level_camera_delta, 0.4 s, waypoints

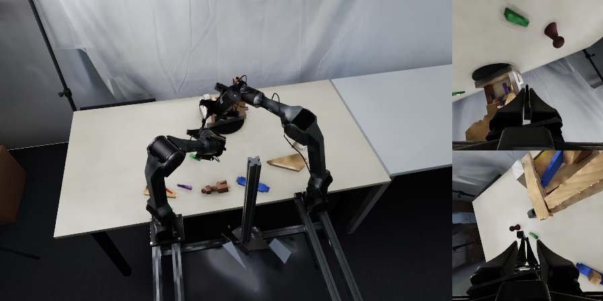R -56 918 917, -45 86 25, 88 47 -2, 35. L -100 988 898, -30 52 80, -92 -39 -9, 6. Camera 1146, 0 78 63, 100 0 0

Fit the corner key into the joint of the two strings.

R499499500501500500499 L508499502500508506494
